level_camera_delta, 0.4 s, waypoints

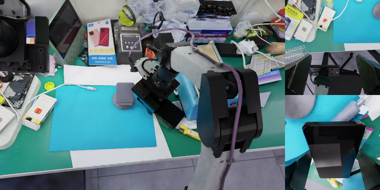R 150 702 363, -17 98 1, 63 10 77, 87. L -190 417 270, -3 89 45, 100 0 7, 87. Camera 725, 12 87 48, 99 -14 0

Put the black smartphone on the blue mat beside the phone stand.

R500497500500501500501 L500500500
